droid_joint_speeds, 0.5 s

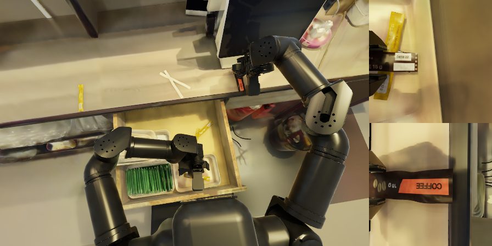R joints 74 -150 -58 -50 39 -58 25, 627 -293 17, 37 0 -93, 0 100 0, 35. L joints 101 162 64 -112 0 -5 -68, 185 -19 -170, -37 4 -93, 12 99 0, 33. Camera 202 32 772, 26 -4 -96, -15 -99 0

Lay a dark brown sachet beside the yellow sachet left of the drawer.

[0.00, -0.01, 0.00, 0.03, 0.00, -0.02, -0.01, 0.61, 0.00, 0.00, 0.00, 0.00, 0.00, 0.00, 0.00, 0.83]
